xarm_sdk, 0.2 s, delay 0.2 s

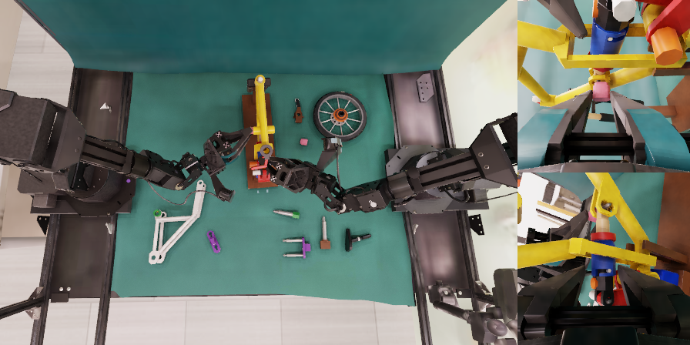R 26 -5 157, 54 78 -32, 21 -49 -85, 37. L 94 40 163, 55 -83 1, 5 2 -100, 19. Camera -150 25 793, 22 -2 -97, 0 -100 2
right.set_servo_cartesian([26.0, -5.3, 157.1, -111.0, -25.1, -25.3])
right.set_gripper_position(507)
left.set_servo_cartesian([93.6, 40.0, 162.9, -89.3, 3.2, -146.3])
left.set_gripper_position(264)

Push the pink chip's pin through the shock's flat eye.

right.set_servo_cartesian([26.3, -5.4, 157.4, -111.0, -25.2, -25.4])
right.set_gripper_position(497)
left.set_servo_cartesian([92.3, 39.7, 165.2, -88.9, 3.0, -146.4])
left.set_gripper_position(0)
